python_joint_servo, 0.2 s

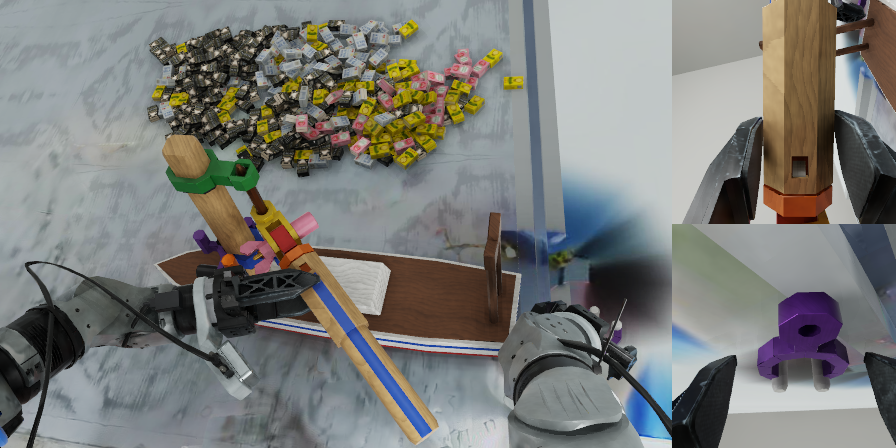R joints -44 -33 79 54 -58 6 28, 325 -279 16, 48 -35 -81, 61 79 2, 70. L joints -45 31 -54 48 85 -38 53, 300 -8 151, 24 -97 -6, 18 11 -98, 36. Camera 0 -198 717, 53 25 -81, 14 -97 -21
right.servo_j([-0.765, -0.574, 1.383, 0.934, -1.007, 0.107, 0.486])
right.gripper.move(0.070)
left.servo_j([-0.793, 0.542, -0.934, 0.836, 1.478, -0.671, 0.925])
left.gripper.move(0.036)

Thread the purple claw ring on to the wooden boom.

right.servo_j([-0.767, -0.573, 1.386, 0.934, -1.000, 0.102, 0.488])
right.gripper.move(0.071)
left.gripper.move(0.000)
